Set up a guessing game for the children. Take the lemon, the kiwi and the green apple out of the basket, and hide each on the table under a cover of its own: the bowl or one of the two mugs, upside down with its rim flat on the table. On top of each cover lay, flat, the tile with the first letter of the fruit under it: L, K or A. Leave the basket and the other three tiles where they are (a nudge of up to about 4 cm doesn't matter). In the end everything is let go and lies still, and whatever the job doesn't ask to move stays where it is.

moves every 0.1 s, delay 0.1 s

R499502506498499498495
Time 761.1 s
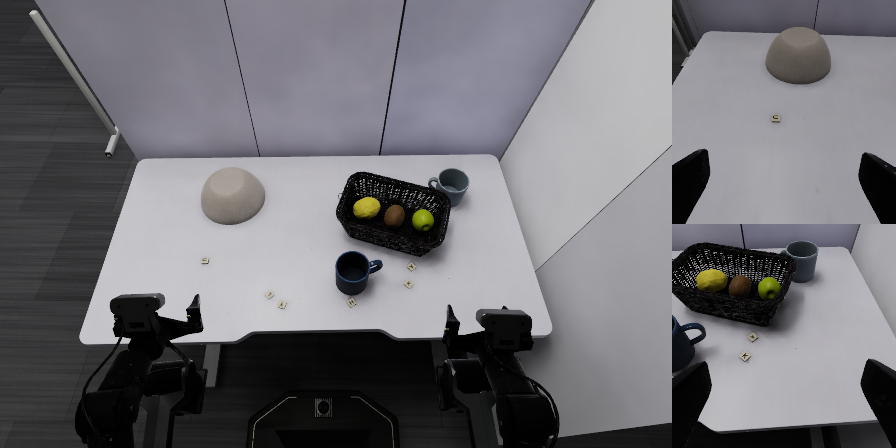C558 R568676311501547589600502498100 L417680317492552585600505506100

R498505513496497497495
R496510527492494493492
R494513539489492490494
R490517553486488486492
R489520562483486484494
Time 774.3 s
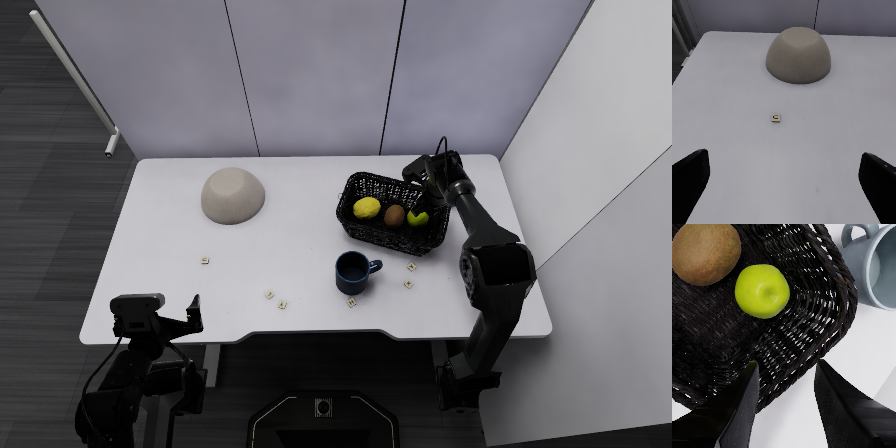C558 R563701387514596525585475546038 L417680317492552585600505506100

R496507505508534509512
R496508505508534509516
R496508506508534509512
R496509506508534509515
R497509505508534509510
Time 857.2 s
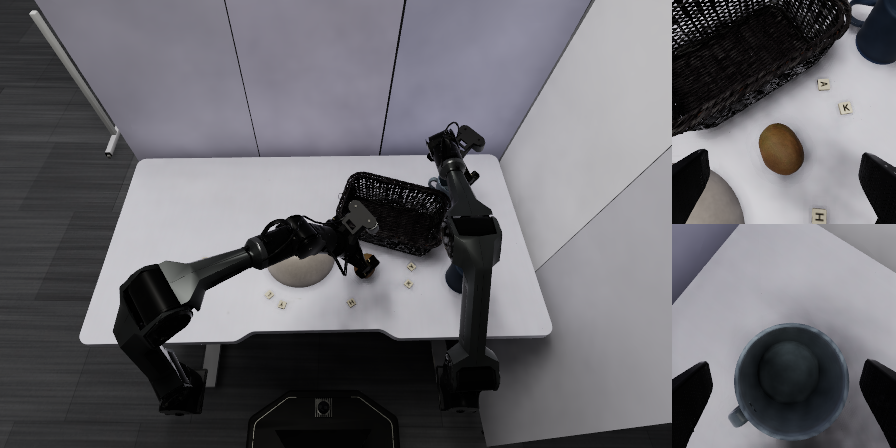C558 R588707424544582535559503419098 L518696356548580537558503419100

R502499500
hold
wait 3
R501502499500501499500
R502504499501502498500
R502511499502503498500
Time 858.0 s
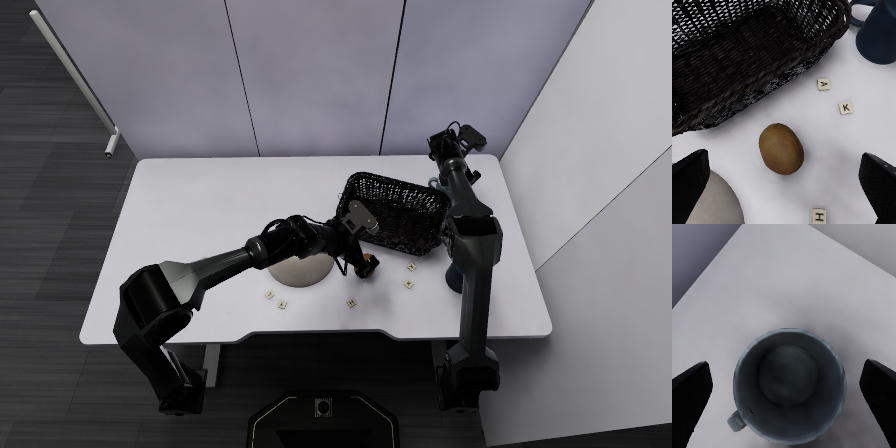C558 R589707424546582535558503419098 L518696356548580537558503419100

R500518499502503498500
R498524500
R497527501
R496528501
R495526501
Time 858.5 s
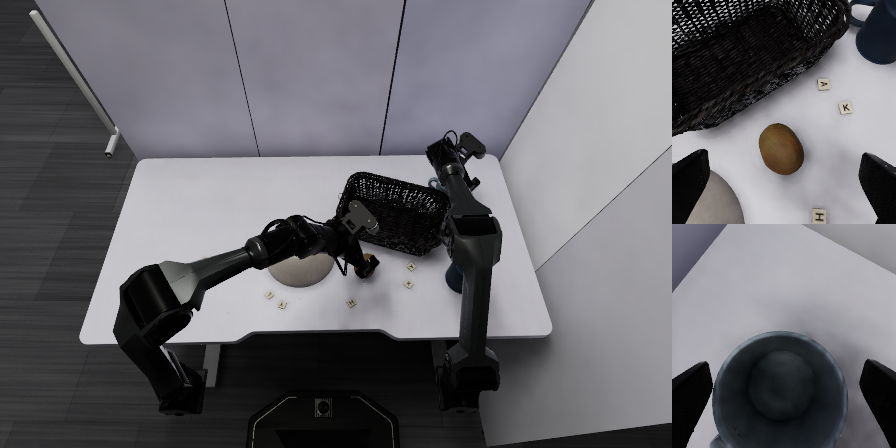C558 R591714423549580535555503417098 L518696356548580537558503419100

R495520500
R495515500
R496509500
R496506500
R495506500
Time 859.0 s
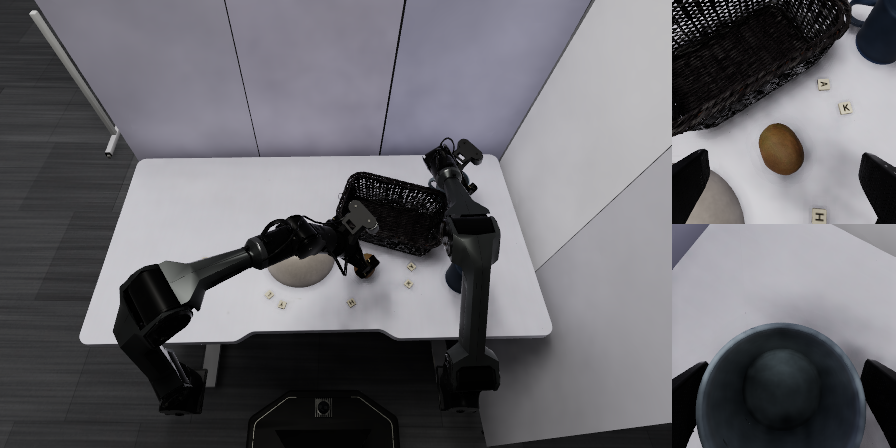C558 R591718423549580535555503417098 L518696356548580537558503419100

R495506500
R495506500
R496505500
R497503500499500500460
R498501500500500500460
R500500499500500500460
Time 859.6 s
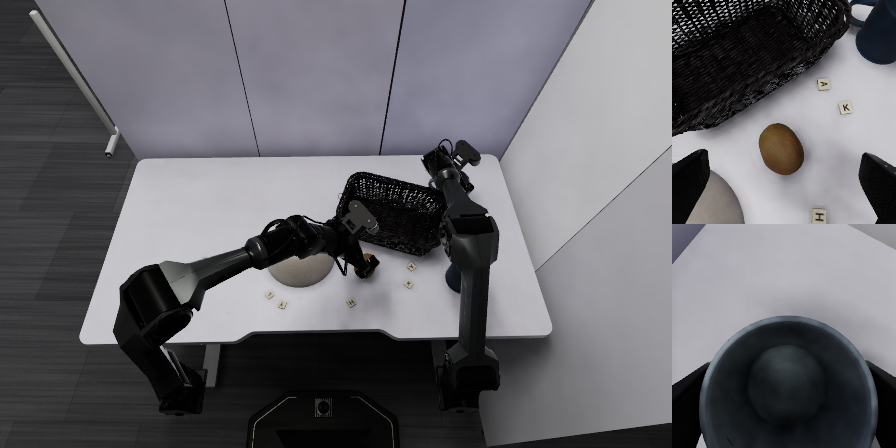C558 R590719423548580535556503417088 L518696356548580537558503419100

R500501499500500500460
R500501499500500500460
hold
hold
hold
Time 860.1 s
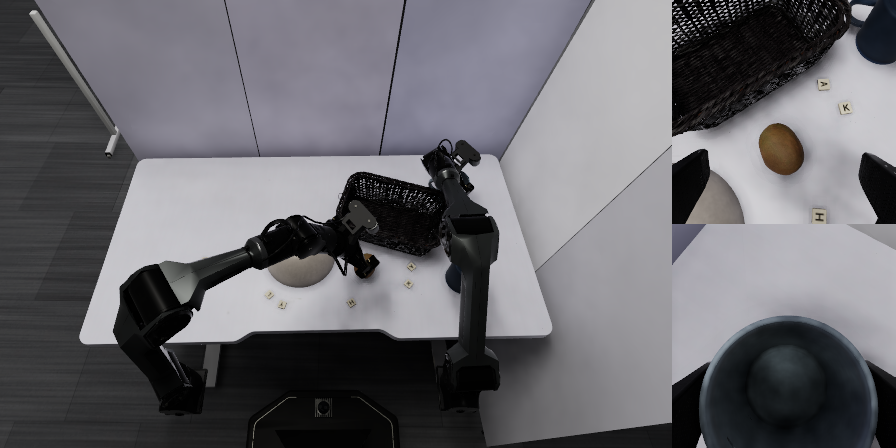C558 R590719423549580536555503417088 L518696356548580537558503419100

hold
R500495499 L499498501497498499500
R500489499 L497497503495497498500
R500476499501499500490 L495495505490493495500
R500462500 L492494507486490492500
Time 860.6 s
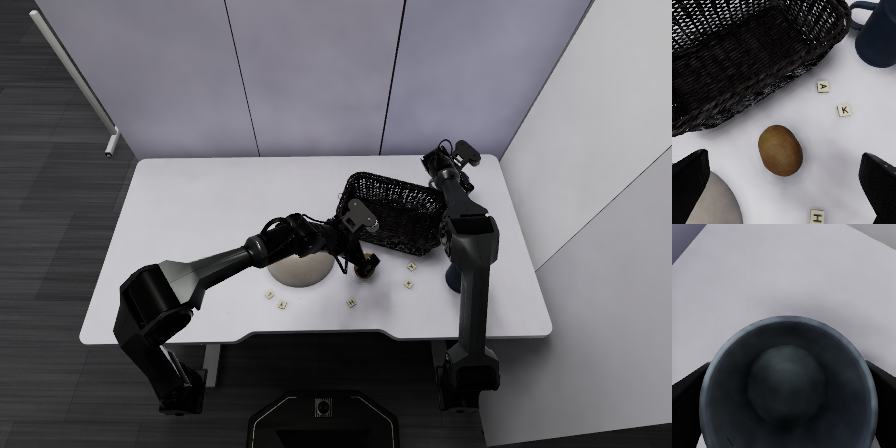C558 R590719423548580535556503417088 L517694357549580536560499420100

R500444500504498500490 L490492510481486489500
R500427502507498500490 L489490512478484487500
R494419506510497502490 L489489512475482486500
R488418507512497505490 L489488512474482485500
R475425508514496510490 L490488511474482484500
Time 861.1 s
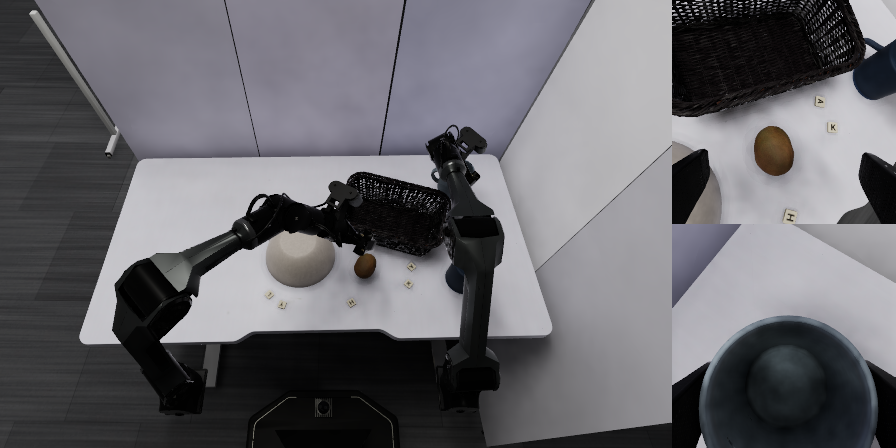C558 R589704423547580537558505418088 L513691364554580527573471438100

R463430509515496515490 L490488511474482484500
R446437511517495522490 L490487511474482484500
R435441511517495527490 L490486511473482484500
R430446508516497531490 L490486512473481484500
R430449504514498533490 L491486512473481484500
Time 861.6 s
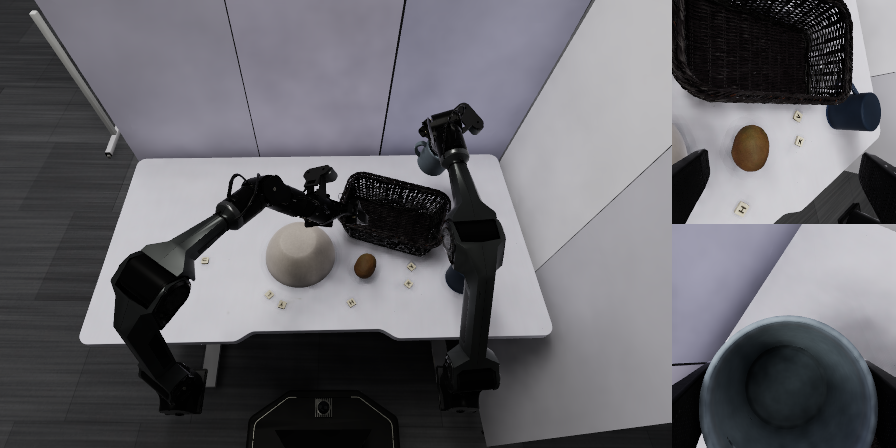C558 R571686427524582552556532423088 L507687371564575516576441473100

R434452497509500535490 L491486511473482483500
R437454491506500536490 L491485511474482483500
R442457480502500536490 L491484511474482483500
R446461472500500536490 L491484512474482483500
R452465461499499536490 L491483512474482483500
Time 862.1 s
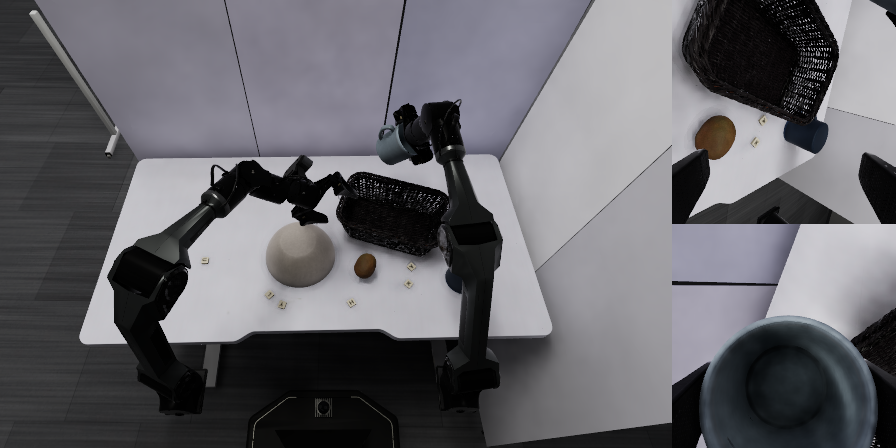C558 R544677422484583553531555423088 L501683378576564512561424522100

R457468455500499536490 L491483512474482483500
R465472448503500537490 L491483512474483483500
R472474444506501537490 L491483513474483483500
R478479443509503535490 L492485511476485484500
R480482444511504534490 L493486509479486485500
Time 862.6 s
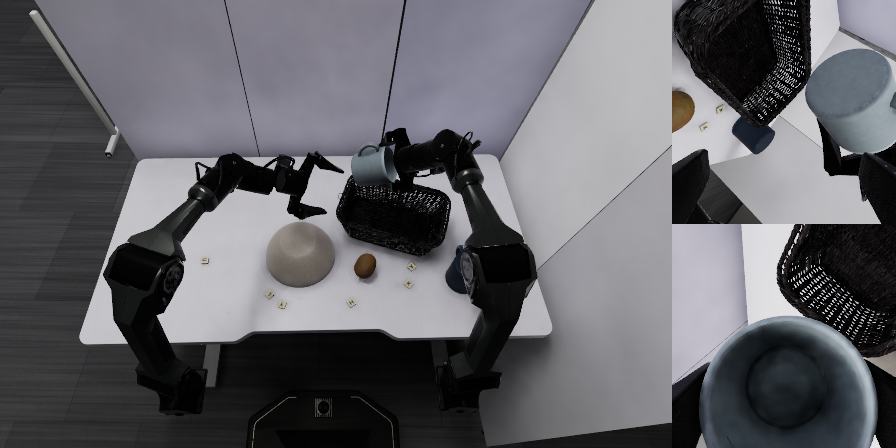C558 R529678397447570547504558419088 L496678385584552515534428560100

R480484456511504528490 L495489505484490489500
R481484467510504524490 L497492502487493491500
R482481484509503516490 L499495499492497494500
R483479494508502511490 L500497497495499496500
R488477501507501507490 L500498496497500498500
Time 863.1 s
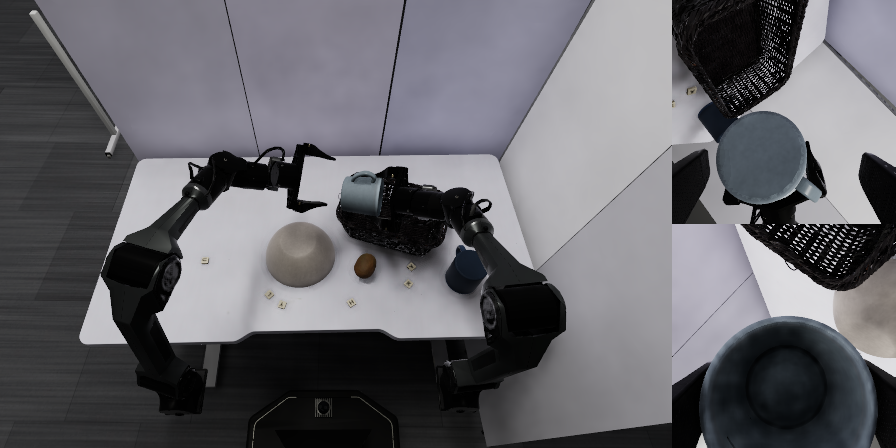C558 R523681382433552553485560422088 L495676387587546518520434572100

R493477503507501505490 L501499496497501498500
R496477503506501504490 L501499495497501498500
R497478503506501504490 L501499495497501498500
R497478503505500504490 L500499496
R497478503505500504490 L500499497
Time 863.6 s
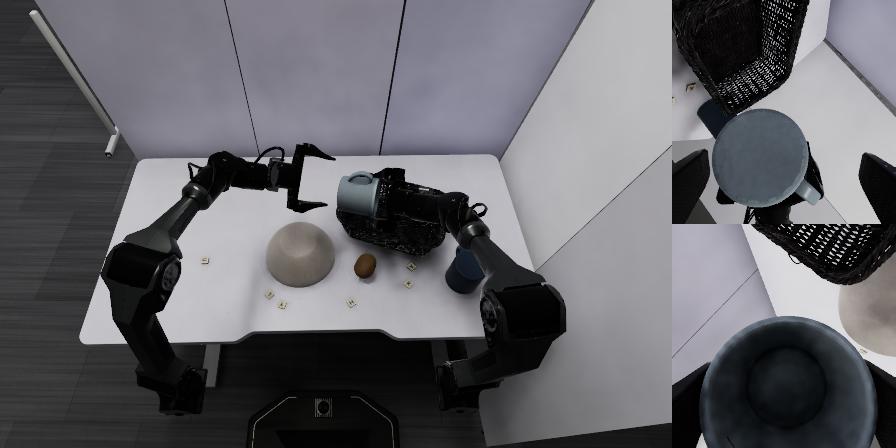C558 R521680382433549556482562424088 L495676387587546517520435573100

R497481502504500503490
R498485502503499503490
R498491501
R499497500
R499500499
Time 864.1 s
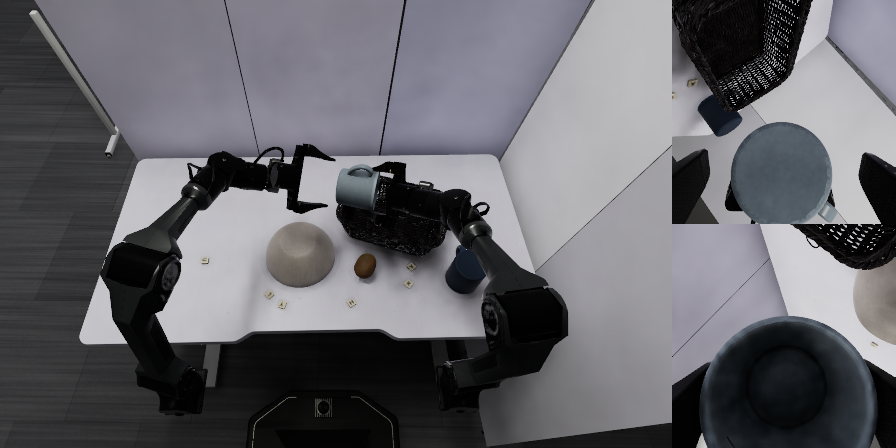C558 R520675383431545557481564426088 L495676386588545516519436574100

hold
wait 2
L502499499
L504499497
L511499495
L516498494
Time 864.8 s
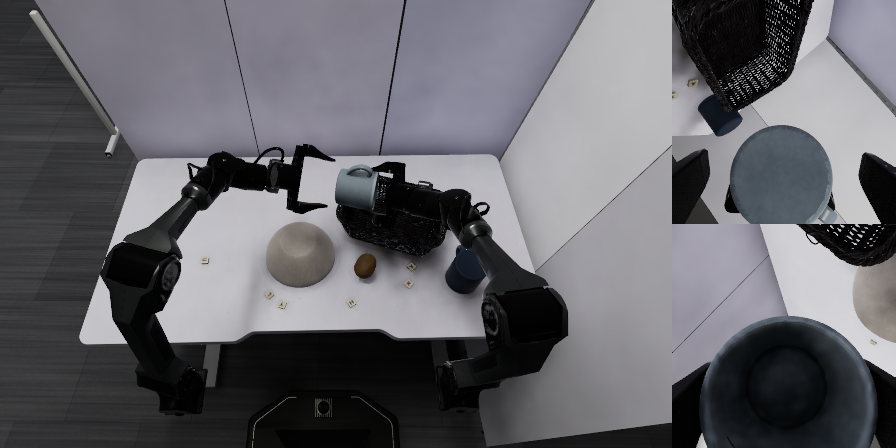C558 R520675382431545557481564426088 L495676386588545516520436575100

L524496493
L527495494
L526495496
L523495498
L517495501
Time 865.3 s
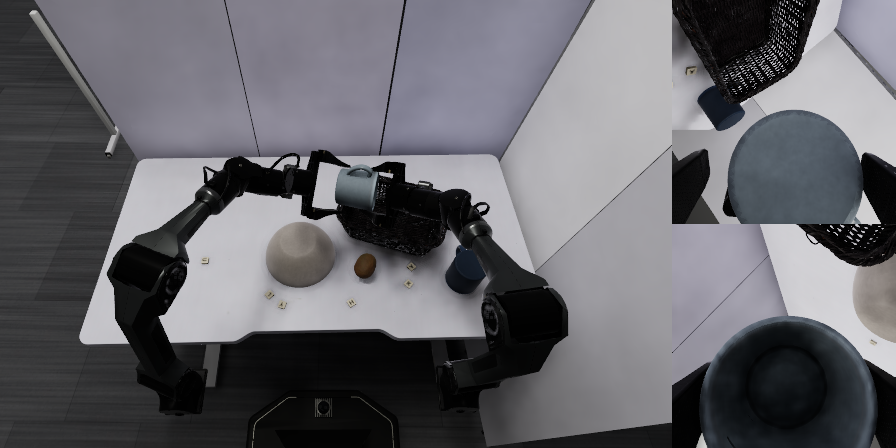C558 R520675382431545557481564426088 L505676381588545514520437575100

L512497503
L507499504
L504501504
L502501504
L502500504
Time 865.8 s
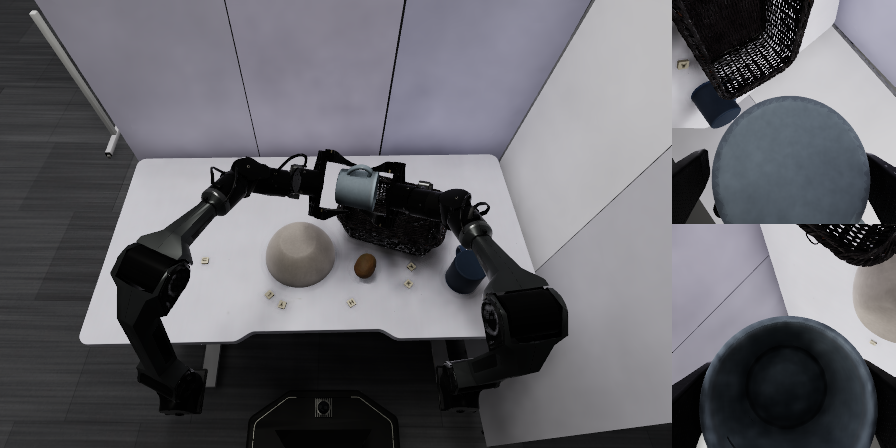C558 R520675382431545557481564426088 L508675381588545515519437575100

L502500503
L502500503
L502501503502499501460
L501501502501500501460
L500500501501500500460
L500501500501500500460
L500501500501500500460
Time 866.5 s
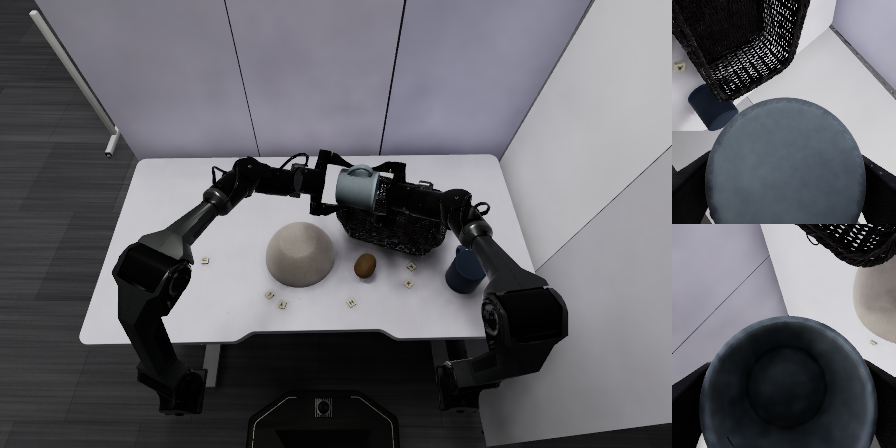C558 R520675383431545557481564426088 L508675382588545516519436574085

L500501500501500500460
hold
hold
hold
hold
hold
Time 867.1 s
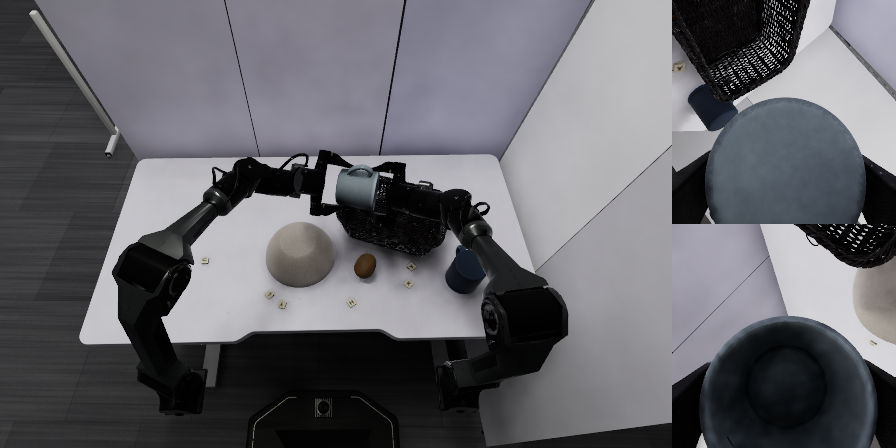C558 R520675383431545557481565426088 L508675382588545516519436574085

hold
R500499500500501500514
R500499500500501500512
R500499500500501500510
L500496499
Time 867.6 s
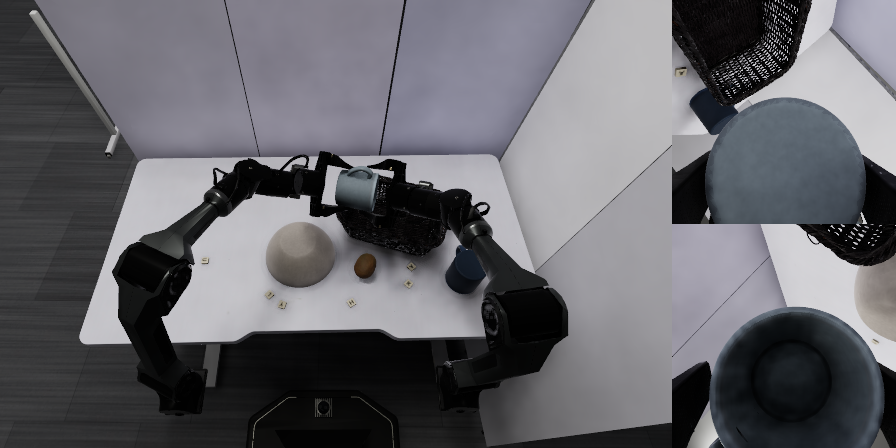C558 R520675383431545557480564426099 L508677383587546517519435574085

L500494498
L500495499
L500495499
R506501499 L498495500
R511502498 L496496501
R519504496501498497500 L494497500502502501490
R528506496501497495500 L493499498504504503490
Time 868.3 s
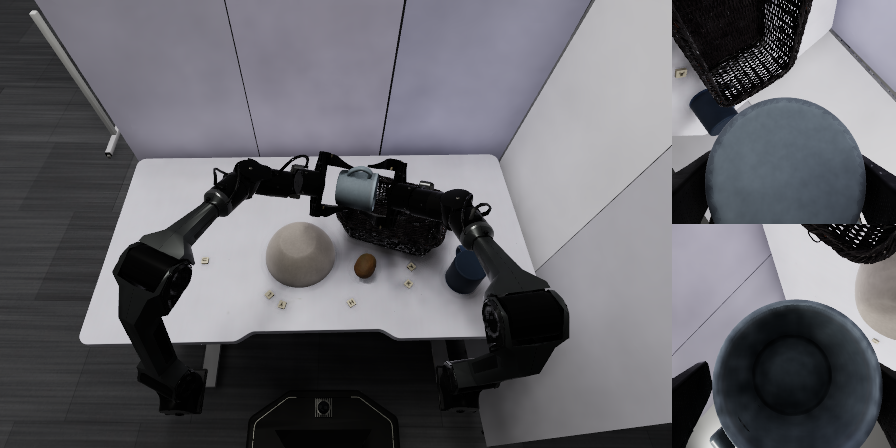C558 R522674382431544557480564426099 L508676383587546517519436574085

R534509497503495489500 L493502495509509506490
R537512497505493484500 L495506492514513509490
R535514499507489479500 L500509489519517512490
R528516497508485475500 L505508489522518513490
R525519497508483473500 L508507490524519514490
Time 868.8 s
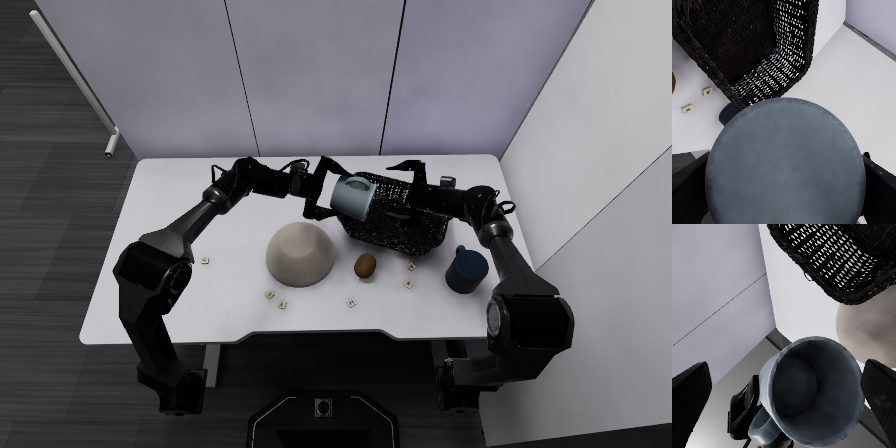C558 R534675381435552555497572430099 L506680381584553512537429559085

R524523498507483471500 L511507488524521514490
R525525499506483471500 L512508487524521514490
R526525500506483471500 L511509488525521514490
R527525500507483471500 L511509489525520514490
R527525500507484471500 L511508491525520514490
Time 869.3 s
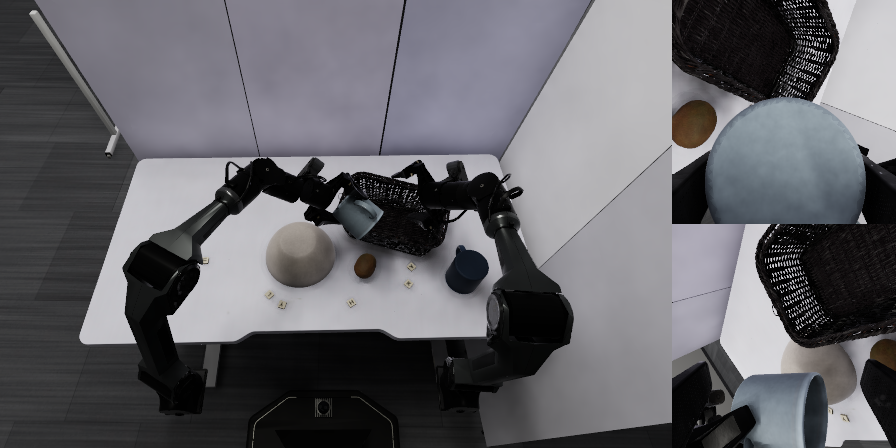C558 R542679381448569550544572446099 L510685374573568506567427514085

R527524500507484471500 L511507492525519514490
R526524501507484470500 L511507493526519514490
R527522503508484470500 L511507494526518513490
R527521504508484470500 L511507496526518513490
R527521503508484470500 L511506497526518513490
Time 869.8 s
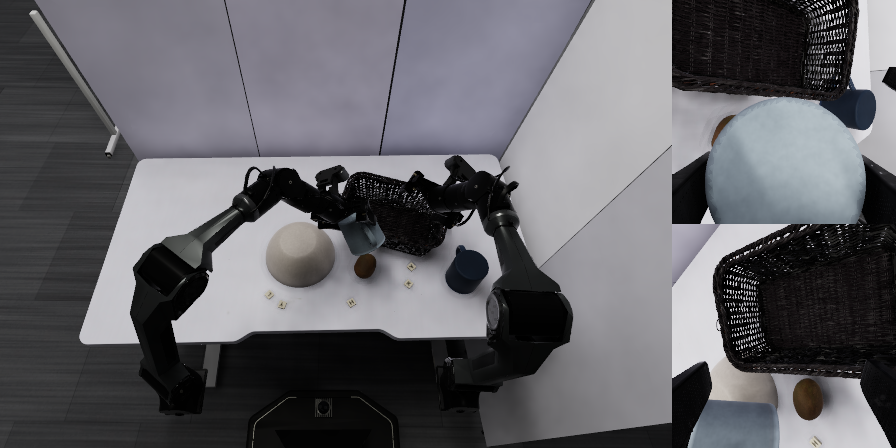C558 R551685381467581549579552467099 L515690368559580509578446470085

R526521502508484470500 L512506497527519513490
R526522501508484470500 L512505497527519512490
R526519502508483471500 L513505497527519512490
R524517502508485473500 L512507497526518512490
R521515501507487476500 L511508496526518512490
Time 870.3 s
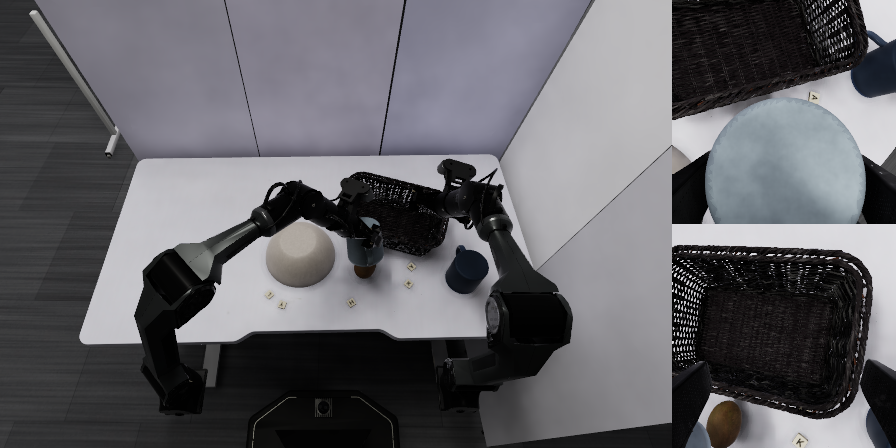C558 R560691381487584553597521491099 L519695363547586521571477433085

R516512501505490482500 L510511498522515510490
R512510501503492486500 L510514500519512507490
R508508500502495491500 L508518503514508503490
R505506499501497495500 L507523505510505501490
R503506499500498497500 L506526506506502499490
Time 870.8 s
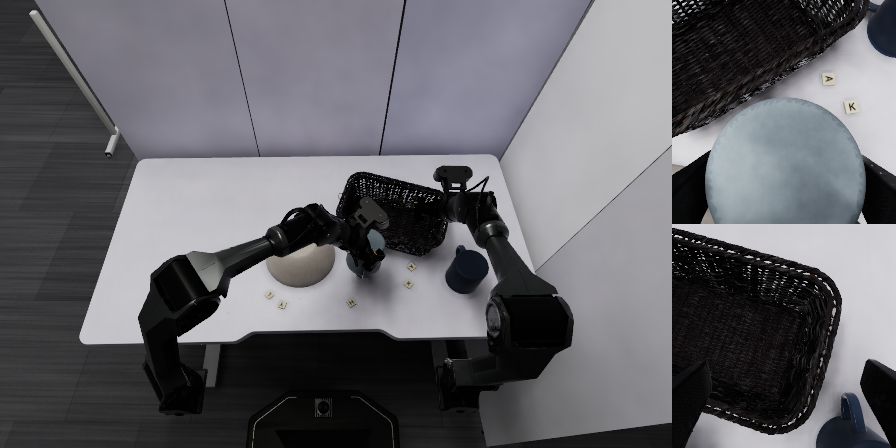C558 R564693381496582557600505500099 L522704360540586530558501419085

R502505499 L506526507505500497490
R502506499 L506523507504500496490
R502506499 L506523506503500497490
R502505499 L506520505503500497490
R501504499 L506515506503499497490
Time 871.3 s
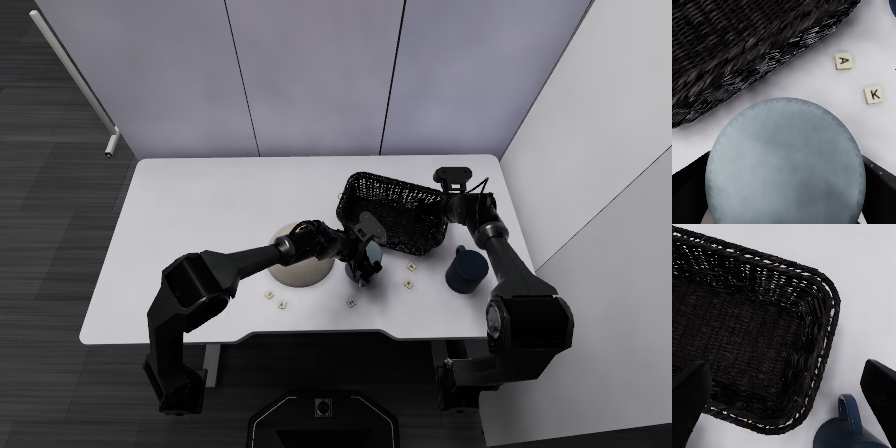C558 R564693381496582557600504501099 L521717360540586531557503418085

R501503500 L506509506503499496490
R501502500 L506506506503499496490
L505507504502499497490
L503508503
L502507502
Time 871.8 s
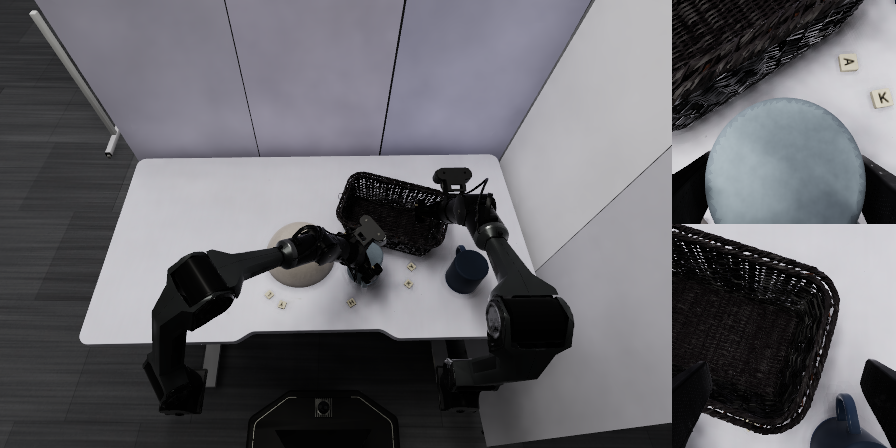C558 R564694381497582557600503502099 L523719361543584533557503418085

L501507501
L500507501
L500507501
L500506500
L499506500
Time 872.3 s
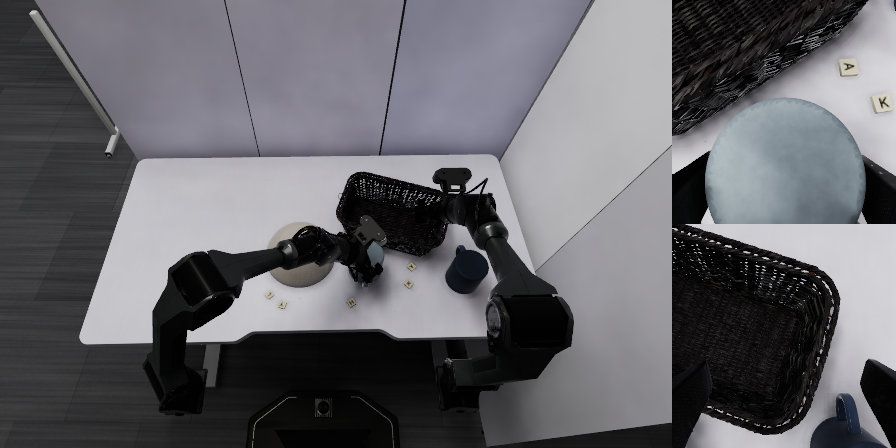C558 R564694381497582557600503502099 L524719361544583534558503419085

L498505499
L498505499
L498505499
L498504498
L498504499499500501516
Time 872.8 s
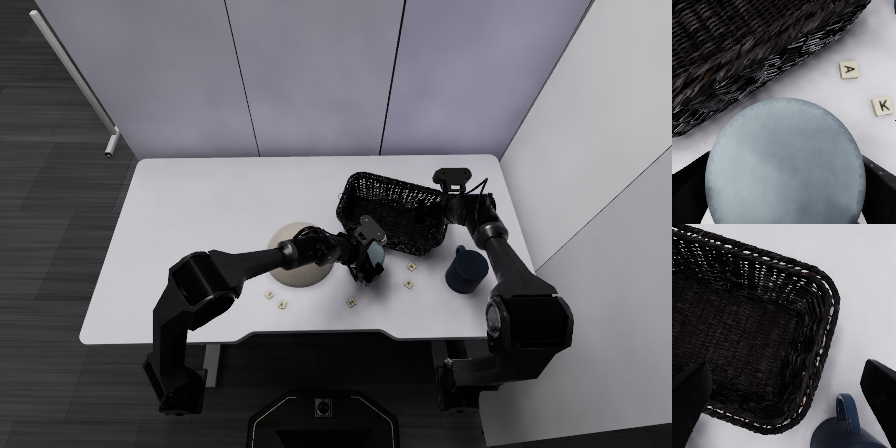C558 R564694381497582557600503502099 L524719361544583535558503419085

L498504499499500501516
L498503499499500501513
L500496500
L501492502
L502492502
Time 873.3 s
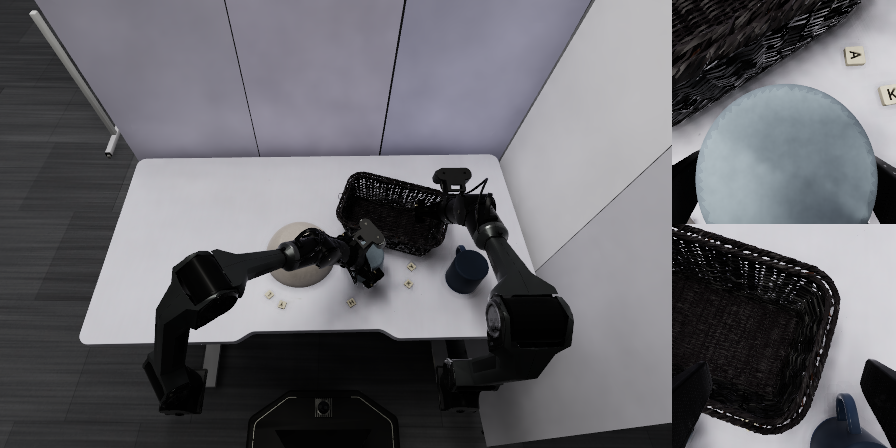C558 R564694381497582557600503502099 L523722361542585533558503419099

L502492502
R497496498498503501483 L502487502
R494492496497505502483 L501482502
R490490490493511504472 L501471501
R487490485491515505480 L501463501
R485494480489522506472 L494459499500500500483
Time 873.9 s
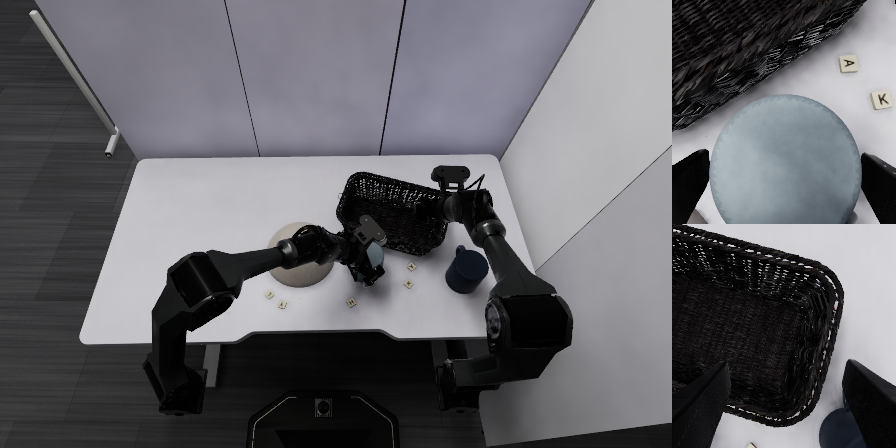C558 R561692380498585552600506493066 L523715361542584533558503419099

R483499476488527506480 L486459496499499501483
R485507474489531504482 L470471491497499504475
R487514474490533502491 L458481488496498506483
R492524475493533499500 L442497484494497508475
R494531476495533497500 L432508480492496509482
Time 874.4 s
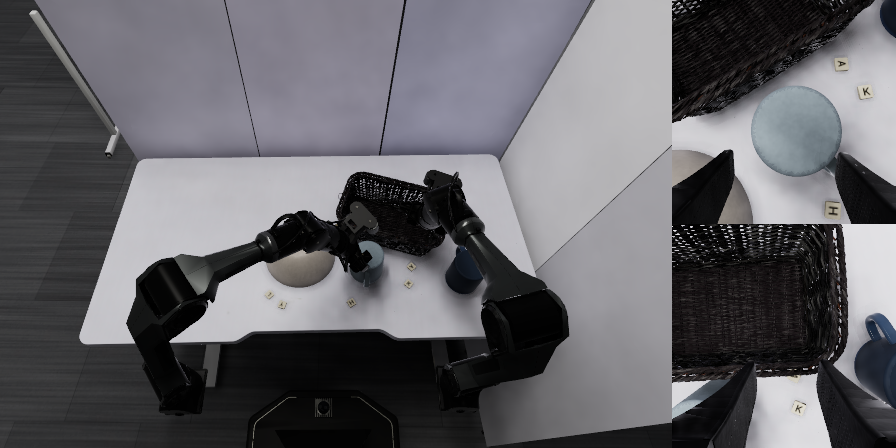C558 R554695371511592539589509455039 L511703358537587532560504420058

R498541478497530496500 L426514478491496510480
R500548481499526495500 L426515477490496509488
R502553487501520496500 L426514477491496509495
R501556493502514497500 L426513476491496509500
R501550497502508498500 L432517478491497509500
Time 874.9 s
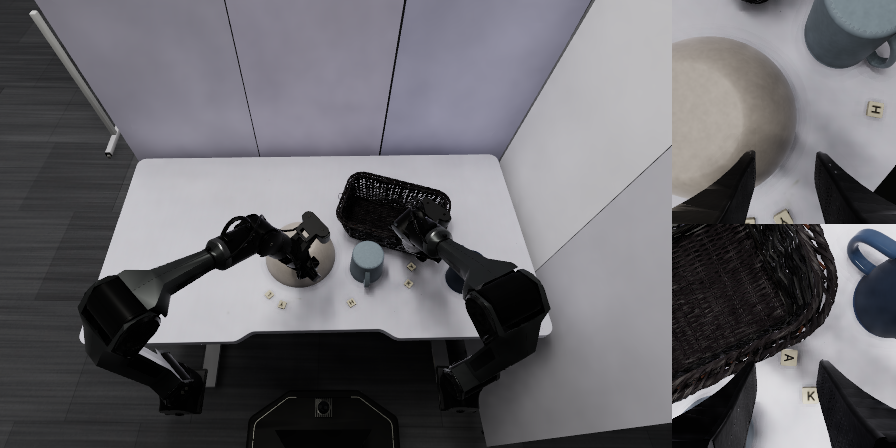C558 R553716364528591530569502428039 L479707350523594524565503424039

R501544499501504499500 L438521479492497508500
R501532500 L453529483493498506500
R501522500 L464536486495499504500
R501511499 L481539492497500502500
R502505498 L492539498
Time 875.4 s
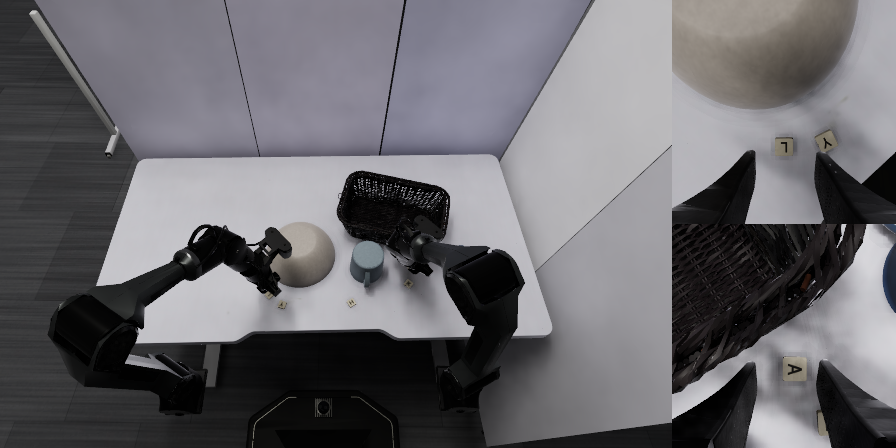C558 R553729365528591530567504426039 L459718344513598516567503426039

R502502498 L499533501
R503502497 L500527501
R503502497 L501517500
R502501498 L500510499
L500507499
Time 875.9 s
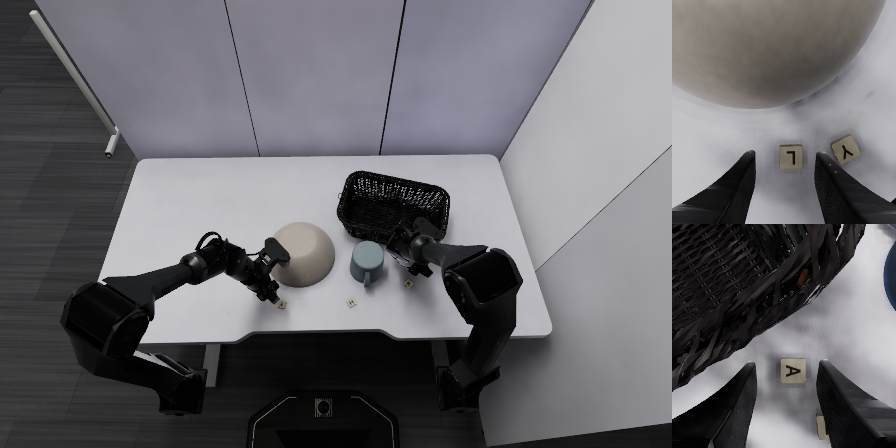C558 R553729364529591530567503426039 L459727344514598517566503425039

L500506498
L499506498
L499506498
L499505498
L500503499
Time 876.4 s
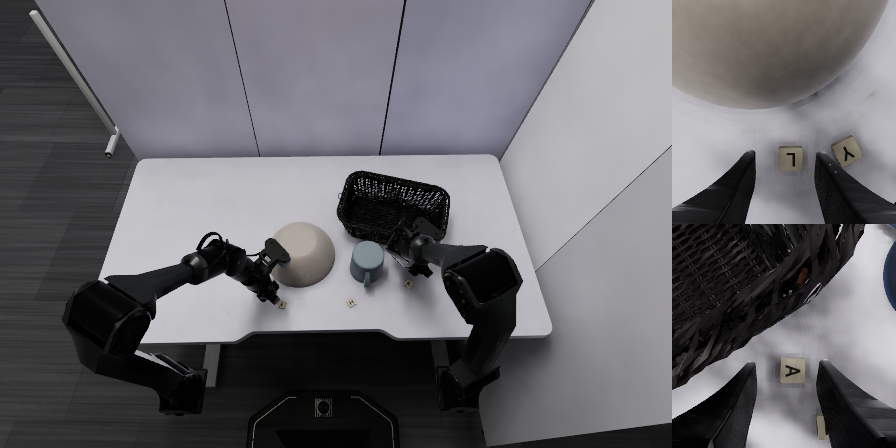C558 R553729364529591530567503426039 L459728344514598516567503425039

hold
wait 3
R501503499
R501505499
R501507498
R500508499
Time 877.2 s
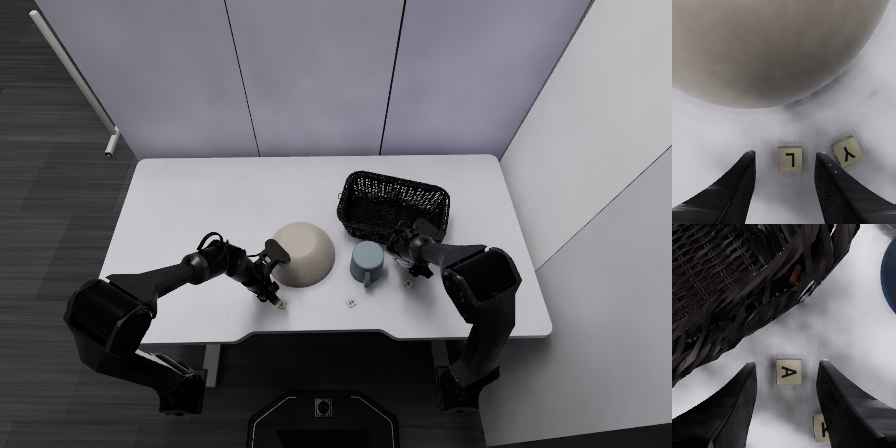C558 R554730363530591529567502426039 L459728344514598516567502425039

R499507500
R498507502
R497507502
R497508502
R497509502
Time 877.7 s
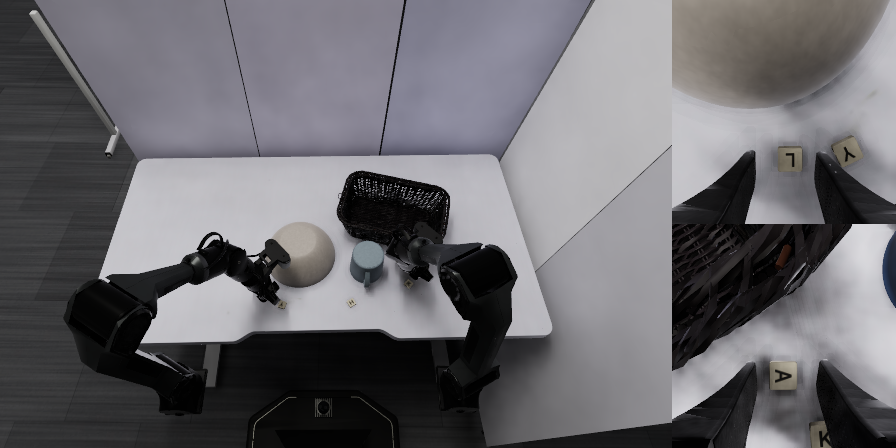C558 R555733363530591529567501426039 L459728344514598516567502425039

R497509502
R497509502
R497508502
R498509500
R500500500500500500500
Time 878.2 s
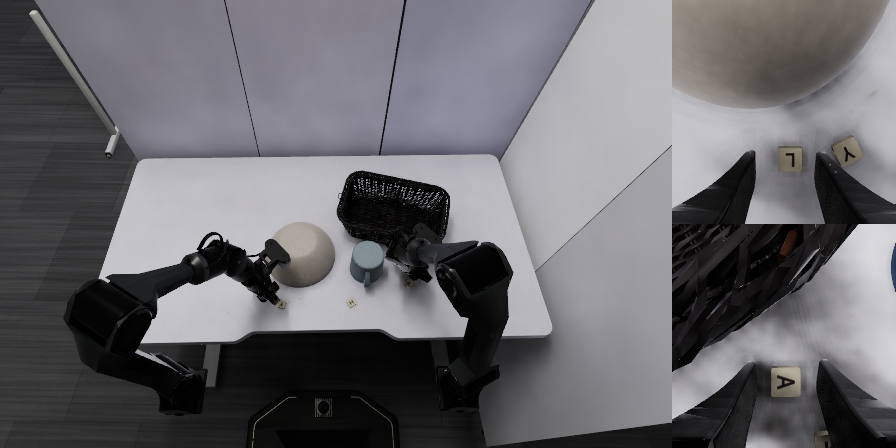C558 R555735364531590530566502425039 L459728344514598516567502425039

R500500500
hold
hold
R499501500500500501461
R499501500500500501461
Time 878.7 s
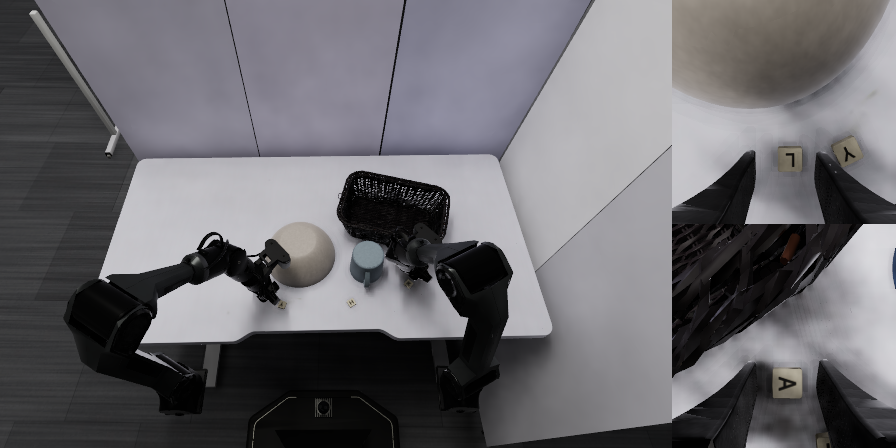C558 R555735364531590531566503425024 L459728344514598516567502425039

R499501500500500501476
R499501500500500500483
R499501500500500500483
R499501500500500501483
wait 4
R500495499
R500490499
R501478497
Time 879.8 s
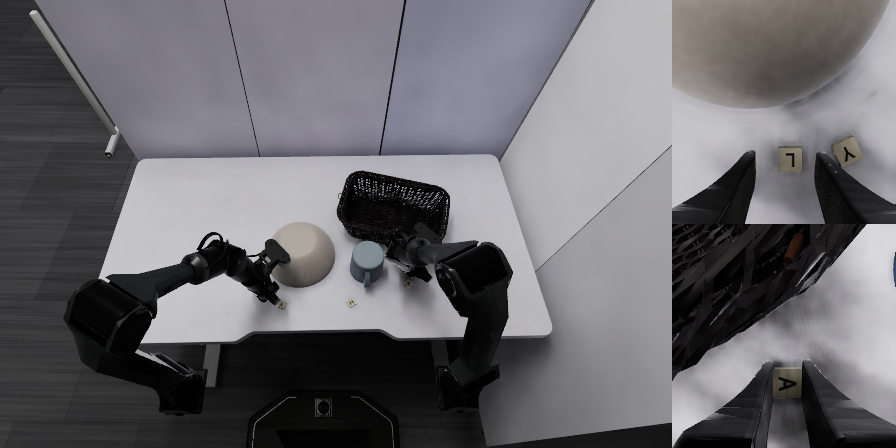C558 R554735364531590530567502426018 L459728344514598516567502425039

R503465497500499500490
R510451491499496500490
R515443485498494500490
R524440477497490501490
R532441470495487502490
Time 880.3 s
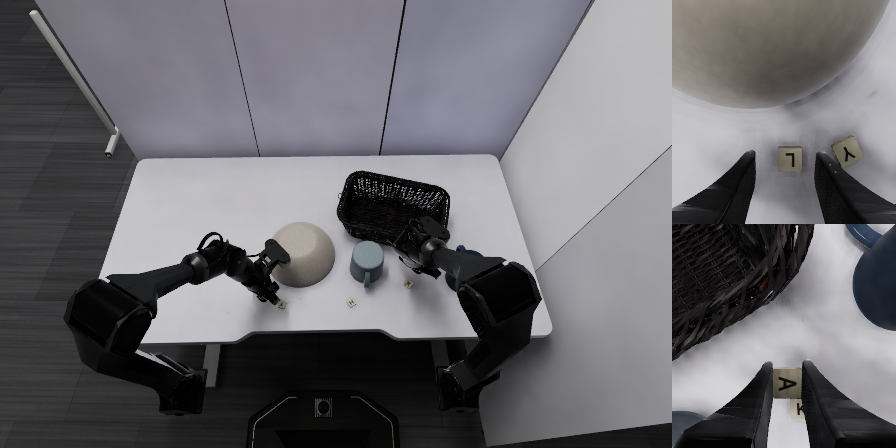C558 R557718359526592530572502431018 L459728344514598516567502425039

R541449472496481502490
R547456475497477501490
R551470489500474500490
R552481500503473499490
R545497510505475498490
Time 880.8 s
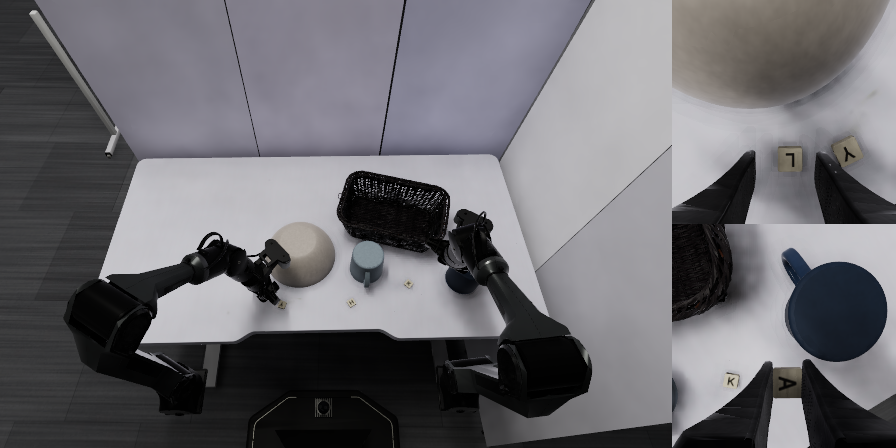C558 R575703351513594531589503454018 L459728344514598516567502425039

R537506517507478497490
R525513517507486497490
R516519513505491497490
R509516508504496498490
R505511505503499499490
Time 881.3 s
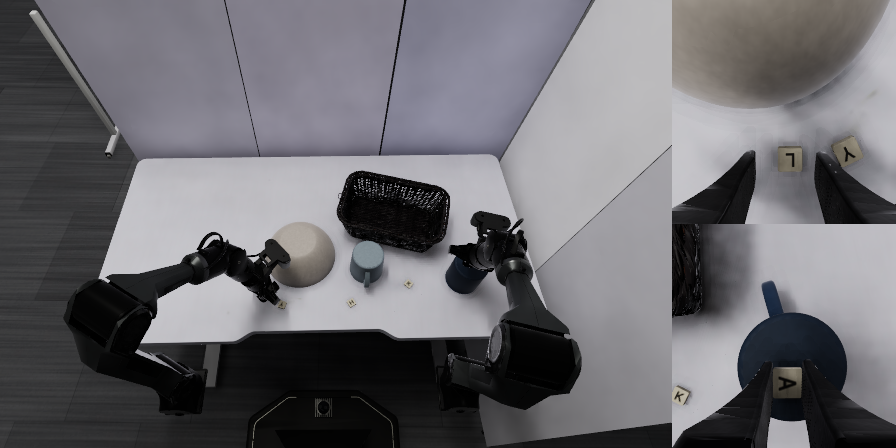C558 R584709354508592538596503473018 L459728344514598516567502425039

R503505504
R503502503
R503499503
R503497502
R503497502
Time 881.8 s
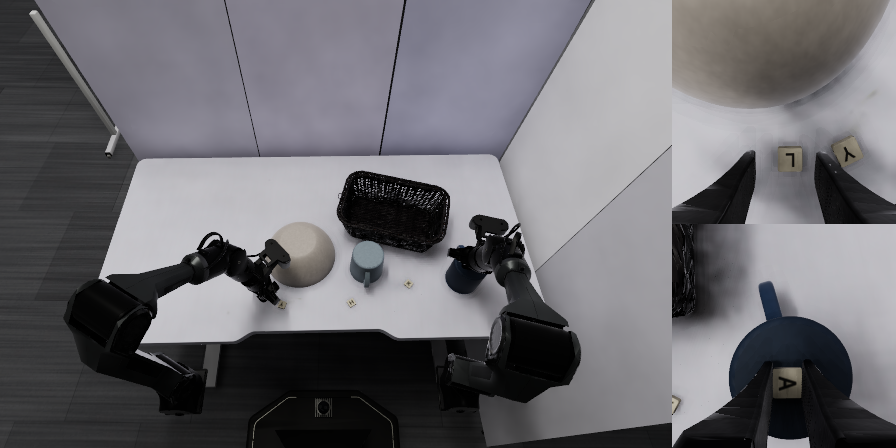C558 R585712355508592540597503474018 L459728344514598516567502425039

R503497501
R503498501501500499520
R502498502501500500520
R501498502501500500515
R501498501
R501498501
